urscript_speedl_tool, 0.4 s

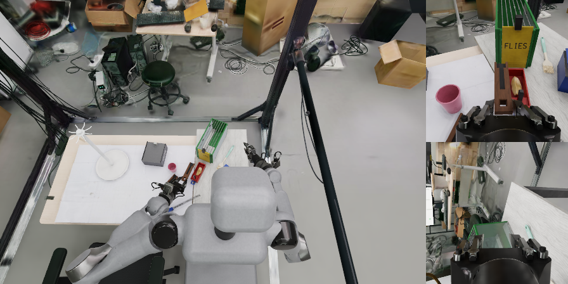R 174 1207 611, -35 45 82, 18 89 -41, 45. L -179 1273 436, 31 64 70, 92 0 -40, 30. Camera 1365, -1 88 47, 100 1 0

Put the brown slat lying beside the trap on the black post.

speedl(in_tool([0.000, 0.000, 0.000, 0.00, 0.00, 0.00]), a=5) # right
rq_move(126) # right
speedl(in_tool([0.041, 0.056, 0.048, -0.03, 0.04, 0.03]), a=5) # left
rq_move(202) # left
